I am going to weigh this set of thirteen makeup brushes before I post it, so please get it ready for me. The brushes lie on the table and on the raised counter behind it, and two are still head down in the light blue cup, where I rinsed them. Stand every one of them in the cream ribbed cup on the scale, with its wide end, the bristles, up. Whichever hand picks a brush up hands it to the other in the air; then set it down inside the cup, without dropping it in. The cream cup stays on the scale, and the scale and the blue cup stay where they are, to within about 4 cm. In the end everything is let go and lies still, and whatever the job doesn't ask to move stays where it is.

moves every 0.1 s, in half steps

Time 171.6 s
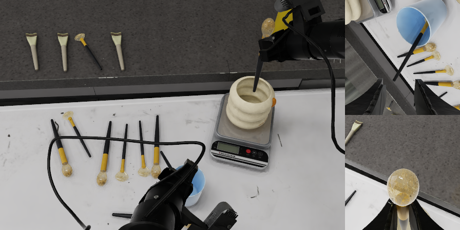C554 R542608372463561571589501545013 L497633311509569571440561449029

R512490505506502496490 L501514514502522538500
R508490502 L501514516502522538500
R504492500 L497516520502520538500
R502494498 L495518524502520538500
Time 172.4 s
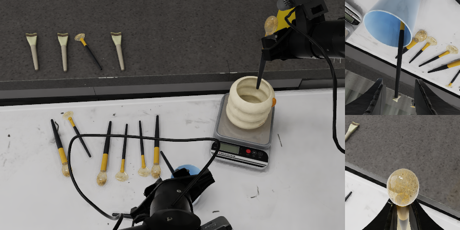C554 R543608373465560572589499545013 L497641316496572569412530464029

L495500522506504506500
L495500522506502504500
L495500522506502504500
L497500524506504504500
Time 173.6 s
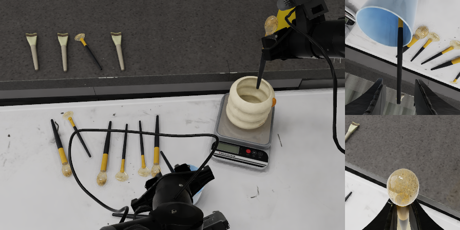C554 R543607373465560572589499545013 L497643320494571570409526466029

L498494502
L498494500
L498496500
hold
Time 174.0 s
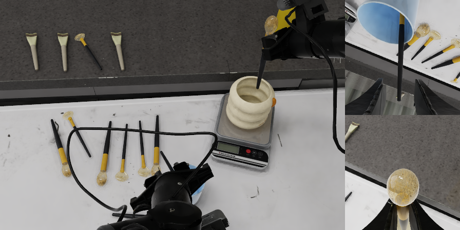C554 R543607373465560572589499545013 L496642320495570571410527466029

hold
hold
R502528498492500496508 L499512516
R502554496484500491500 L501524532
R500580500480502489500 L500534538
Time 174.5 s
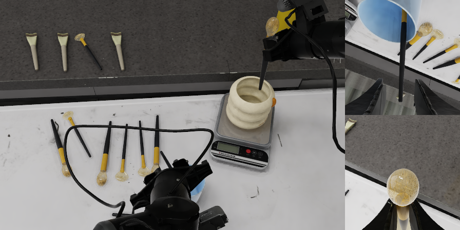C554 R544608373466561572590497544013 L496642322496570571410528466029

R494600504480500491500 L500542538
R490600506482500493500 L501540532
R490590508486500495500 L501536528
R492574506490498496500 L501530522
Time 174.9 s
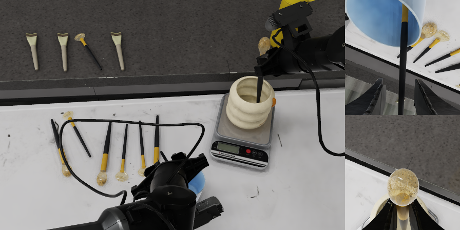C554 R544623374470569566590498543013 L495648329495570571410528466029

R492566504490498496500 L499528518
R492556502492498496500 L500520510500500502470
R490550500492498496500 L502514504500500502470
R490546498492498496500 L502512502498500502485
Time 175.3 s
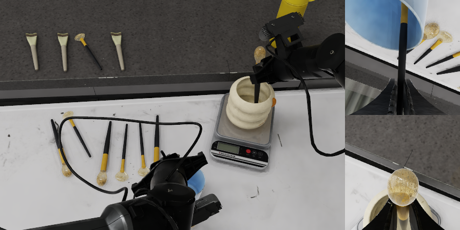C554 R543630376471571565590497543013 L495650331495570572410528467006

R492542498492498496500 L502510500498500502495
R494534496494498498515 L500488500498500502495
R496524494494498498515 L500466498498500502495
R503500478496498498508 L498444500
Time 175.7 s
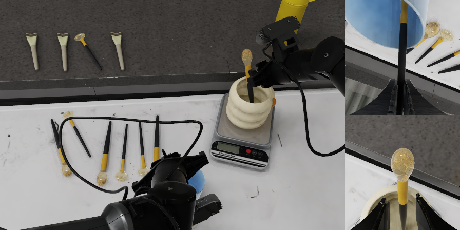C554 R543633376472572564590497543027 L496648331495570571409527468006

R510480464 L496426500
R512462453494496500511 L494414498
R516450447494496500511 L492408498
R495460442488496505505 L496408496500496492495
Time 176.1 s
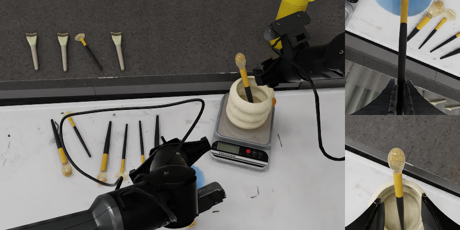C554 R545625371471571564590497544038 L495635331495570571410527467006

R473470441483496513500 L502410494505494486495
R453478444479496519500 L506428498509486474495
R440480447477494521500 L510446502512480466495
R432476449479494525500 L510460506514476461495
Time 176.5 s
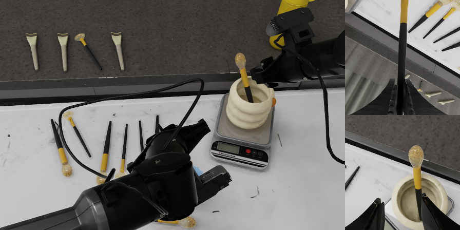C554 R540620364465573558589508544038 L495626331496567574417539460006

R432474449479494525500 L508464510516474459495
R434470447479496527500 L503464514518474459495
R434468447479496527500 L499470516518474459495
R436466447479496527500 L493474520518474461495
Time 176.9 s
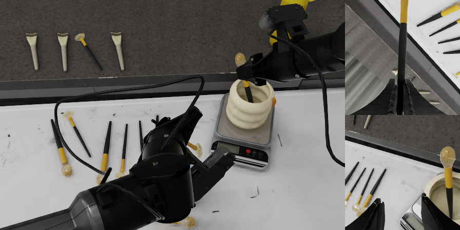C554 R531613359455572553587523543038 L494623333495562579435558451006

R440466447479496527500 L491474522518474461495
R442466449479498527500 L489474524520474459495
R444466449479498527500 L485474525520474459495
R448466452479498529500 L483474525520474459495
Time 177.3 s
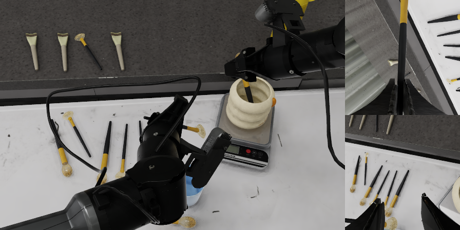C554 R524606354447569549584537539038 L492621337494555583456573448006

R450468452477498529500 L481474525520474459495
R452472456477498527500 L479476525520474459495
R454476458477498527500 L479476523520474459495
R456482462477498525500 L479476521522476461495
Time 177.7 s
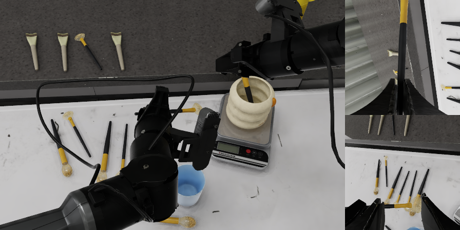C554 R520600350440565546580550534038 L489620340492550586478584450006

R458486466475498525500 L479478521522476461495
R459492470473500525500 L479478519522476459495
R461498474473500525500 L479480517522478457495
R463506480471500523500 L483482515524480457495
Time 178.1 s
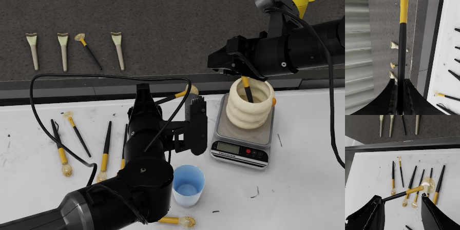C554 R515597348434562543574563525038 L485619343489542590507591458006

R465514484471500523500 L485482513524480457495
R464526490469500521500 L490484510524482457495
R466536494467500520500 L494488506524484457495
R466544498465500520500 L502492500524488455495
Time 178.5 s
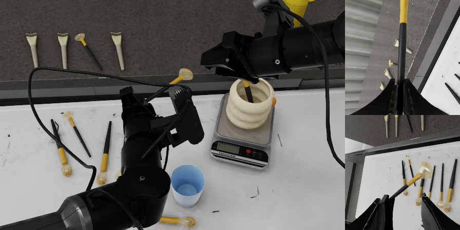C554 R513597349430559539569571515038 L484620344488535593533589470006

R466546498465500518500 L508496496524490455495
R468540495469500517500 L516498491522496459495
R470532491473498515500 L521498489518498465495
R473526487477496513500 L518498491513500473495
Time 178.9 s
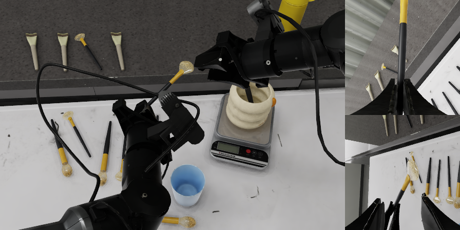C554 R510601351427559536564576505038 L486621343493529595555581479006

R475522487479496511500 L512496493511498482495
R479520485484494509500 L510496494511498484495
R481518485486494507500 L510496492511498484495
R483516485488494507500 L510498492511498482495
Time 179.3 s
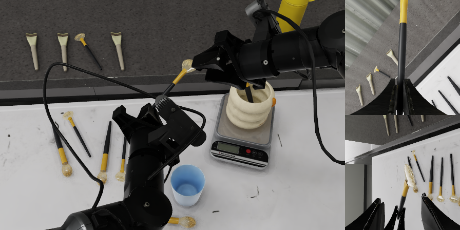C554 R509601351426558535563578502038 L489621342497527596564574481006

R483516483488494505500 L508498494511498484495
R483518483488494505500 L506496496511498484495
R487514485490494504500 L502494498508498492495
R491510488492494504500 L500494500506496498495
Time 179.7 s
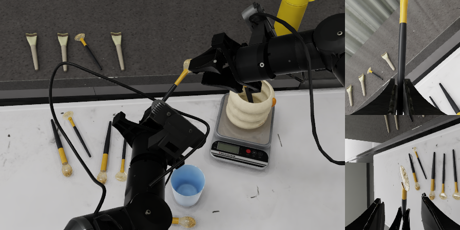C554 R508603350425558532561579500038 L490622341500525597571568482006

R494504490496496502500 L498492500506496502495
R496502492 L496492500506496504495
R498500496 L496492500506496504495
L496492500506496504495
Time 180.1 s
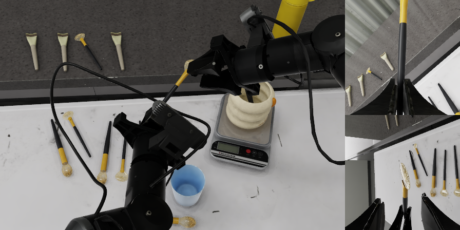C554 R507603349424558530561580499038 L491622341500525597571568482006

L494490502506496504495
L494490502506496502495
L496492502
L498496502
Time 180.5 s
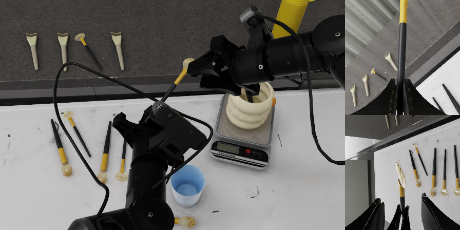C554 R507603349424558530561580499038 L490621341498523597570570485006

hold
hold
hold
R486508507
R471516517502502500500
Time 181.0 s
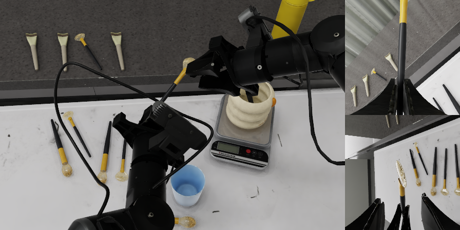C554 R506604349424558529561579500038 L490621341498523597570570485006

R467522522
R471522529504506500500
R477516527506506500500
R481510523506504500500
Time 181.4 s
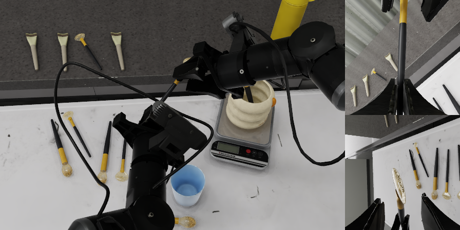C554 R501608351424558529561579500038 L490621341498523597570570485006

R487506519
R491502516
R497498514504504500462
R499496512504504500462
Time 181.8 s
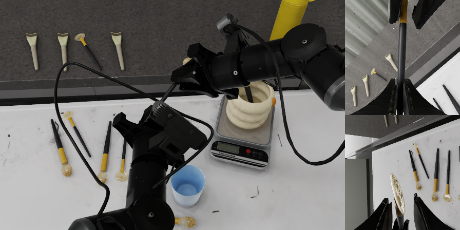C554 R499609351424558529561579500014 L490621341498523597570570485006

R501496512504504502478
R503498512502504500495
R503498512502504500495
R502498510502504500495
R502498508
R502498508
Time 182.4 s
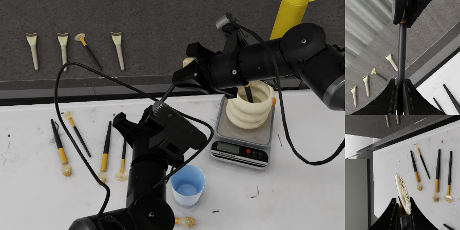C554 R499609352424558529561579501006 L490621341498522597570570485006

R502498508 L500500498500500500525
R504498506 L502502496498500500525
R502500504 L503496472498500500517
R500500496 L502490448
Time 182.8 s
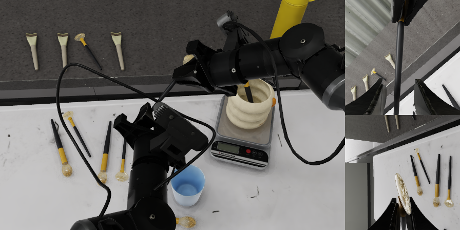C554 R499609353425557532561580500006 L491621340498522597570570485029

R514500505506498494495 L492464454496494490500
R525500515515498487495 L479444473495488480500
R537498528523498481495 L468434507493480474500
R542498536525498477495 L465434530493478470500
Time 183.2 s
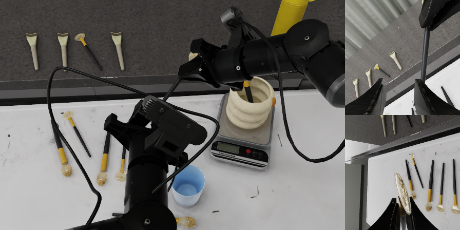C554 R502608356428559536565576506006 L489611336494524597579560490029

R535498532521500481495 L472454533493484478500
R537494532521500481495 L470464543491482480500
R540488534523500481495 L470466553491482478500
R537488532523500483495 L478476547491486482500
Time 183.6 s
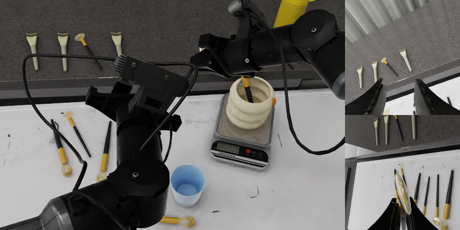C554 R507607361433561542572568514006 L482601343484528595589546502029

R539482530523500483495 L479490557489488483500
R541476532525500481495 L479500567487486483500
R539474530523500483495 L489502562489492485500
R539472526523500483495 L487512565487492483500
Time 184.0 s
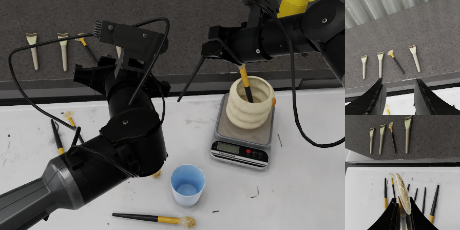C554 R513604365438561549577560522006 L476600353474536590592537512029

R541468522523500483495 L485518573487492483500
R541468520523500483495 L489520574487494483500
R541466516523500481495 L488530576487496483500
R541462512523500481495 L492534578487496481500
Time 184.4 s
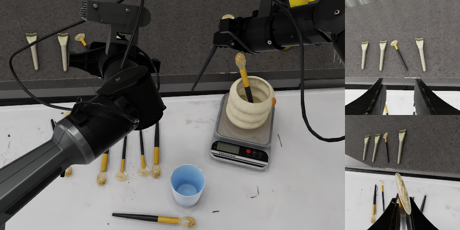C554 R518600369443560555581551528006 L470604363467547582593529521029

R544456510525500481495 L494538582487498479500
R544450508525498481495 L496542582489502479500
R546446506527498481495 L498542578491504480500
R546446502527498481495 L500542578493504478500
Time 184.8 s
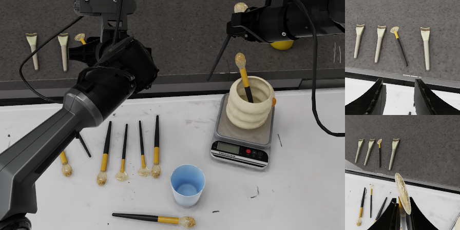C554 R524596371447559560584541534006 L465614374465558574594522527029

R534458500521500485495 L511520557499508484500
R532464499519500483495 L513520557501510482500
R536464500521500481495 L511522563501512478500
R544462500523500479495 L513528575501512474500
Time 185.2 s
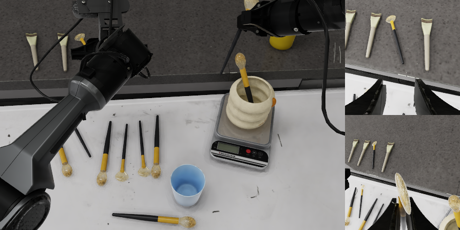C554 R528593371450558564587532538006 L463623382467566568594517529029

R536466500519500485495 L513512559505512480500
R534476500519500483495 L517512561509514476500
R538486502519500479495 L521512567511514472500
R542492502519500477495 L526514577513516469500
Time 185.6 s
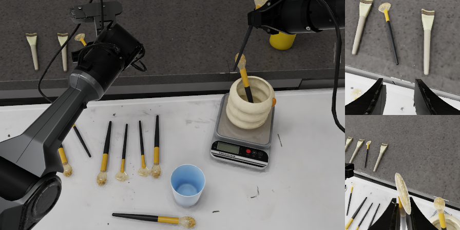C554 R532591370453558567588522542006 L461633389472572563595510531029

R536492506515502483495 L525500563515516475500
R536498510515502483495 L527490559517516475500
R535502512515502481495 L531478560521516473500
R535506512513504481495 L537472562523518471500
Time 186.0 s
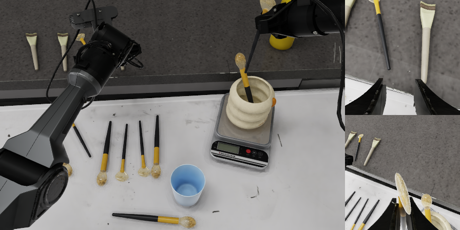C554 R536594370456560567588514545006 L460641395478576561595502531029

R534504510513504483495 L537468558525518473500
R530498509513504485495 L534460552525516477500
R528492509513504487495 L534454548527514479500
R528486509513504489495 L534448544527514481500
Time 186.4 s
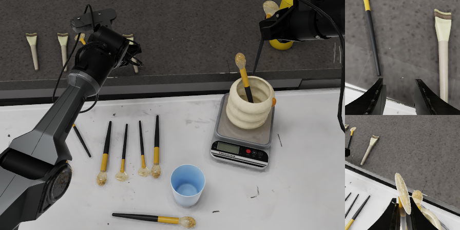C554 R539597371460561568589507546006 L461645398483577561595497530029

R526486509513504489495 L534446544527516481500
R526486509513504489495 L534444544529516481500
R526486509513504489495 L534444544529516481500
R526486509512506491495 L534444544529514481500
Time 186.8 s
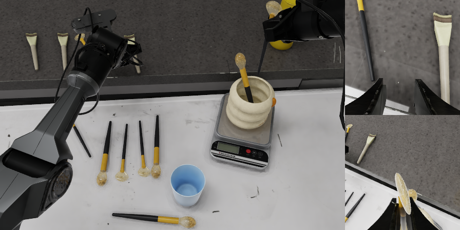C554 R540597371461561569588503547006 L461647400486577562595494529029

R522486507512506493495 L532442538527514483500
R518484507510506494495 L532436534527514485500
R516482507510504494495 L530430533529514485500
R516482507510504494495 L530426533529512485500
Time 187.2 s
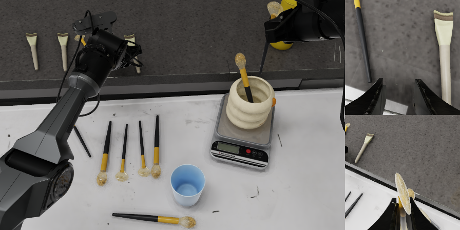C554 R541597372462561569589502546006 L462649401487577562595493529029

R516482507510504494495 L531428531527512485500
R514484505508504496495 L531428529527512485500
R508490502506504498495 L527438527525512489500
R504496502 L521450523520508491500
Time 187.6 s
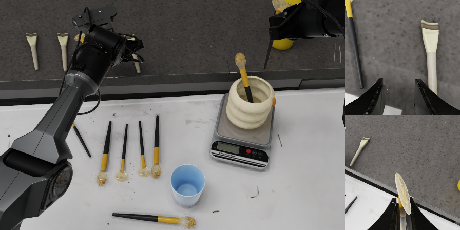C554 R543595372464559573589499545006 L464644403492574566596488525029

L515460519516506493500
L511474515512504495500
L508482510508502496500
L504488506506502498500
